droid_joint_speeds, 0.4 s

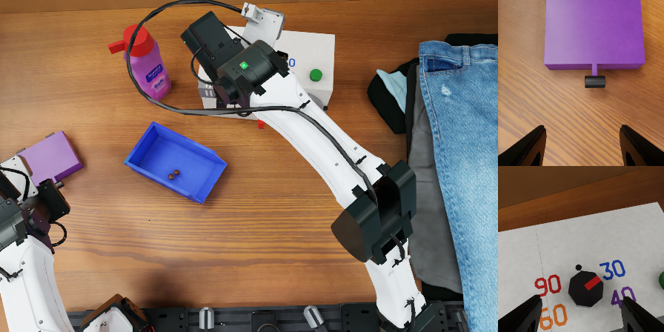R joints 40 127 126 -63 42 51, 466 -10 230, 68 -31 -66, -39 -92 3, 51. L joints 36 65 39 -30 3 5, 236 419 118, 48 29 -83, 52 -85 0, 48. Camera 28 28 894, 33 -1 -95, -2 -100 0

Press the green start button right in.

[-0.35, -0.56, -0.82, 0.59, -0.67, -0.90, 0.67, 0.00, 0.00, 0.00, 0.00, 0.00, 0.00, 0.47]
